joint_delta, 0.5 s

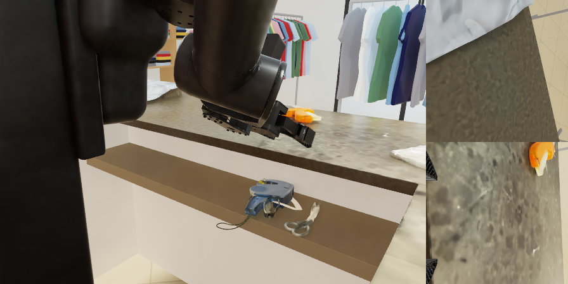R joints 108 -45 -24 -157 -32 -17 -37, 211 -300 359, 87 -5 -49, -7 -100 -1, 73. L joints 38 28 82 -150 33 70 -65, 267 446 476, 76 -29 -59, -37 -93 -2, 105. Camera -406 -595 554, 74 60 -30, 63 -78 0

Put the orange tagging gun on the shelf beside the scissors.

R407291151513143707546510
